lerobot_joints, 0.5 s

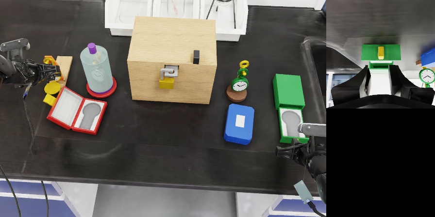R joints -9 108 -45 -19 -18 14, 447 -357 63, 79 -4 -61, 5 100 0, 25. L joints 12 138 -118 -24 43 16, 607 376 87, 61 -15 -78, -9 96 -25, 68. Camera 17 -17 816, 56 4 -82, 7 -100 0
{"right_j1.pos": -9.2, "right_j2.pos": 107.8, "right_j3.pos": -45.2, "right_j4.pos": -18.6, "right_j5.pos": -18.4, "right_j6.pos": 14.3, "right_grip.pos": 28, "left_j1.pos": 12.3, "left_j2.pos": 138.0, "left_j3.pos": -118.4, "left_j4.pos": -24.5, "left_j5.pos": 42.6, "left_j6.pos": 15.6, "left_grip.pos": 77}

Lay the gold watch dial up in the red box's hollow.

{"right_j1.pos": -9.2, "right_j2.pos": 107.8, "right_j3.pos": -45.2, "right_j4.pos": -18.6, "right_j5.pos": -18.4, "right_j6.pos": 14.3, "right_grip.pos": 28, "left_j1.pos": 11.6, "left_j2.pos": 144.1, "left_j3.pos": -125.9, "left_j4.pos": -23.6, "left_j5.pos": 43.9, "left_j6.pos": 14.4, "left_grip.pos": 77}
